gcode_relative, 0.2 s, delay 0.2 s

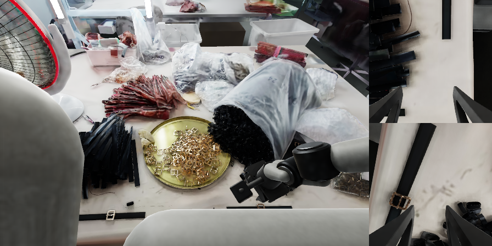R 295 -156 44, 3 8 -100, 91 41 6, 37. L 269 450 103, 1 -33 -94, -100 -2 0, 58. Base. Camera 63 63 590, 69 -1 -72, -1 -100 1

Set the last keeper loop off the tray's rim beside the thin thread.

T1 G91 G1 X11.4 Y6.5 Z1.6 A-0.1 B-0.9 C7.4 S19.7
T2 G91 G1 X0.0 Y0.0 Z0.0 A0.0 B0.0 C0.0 S59.6
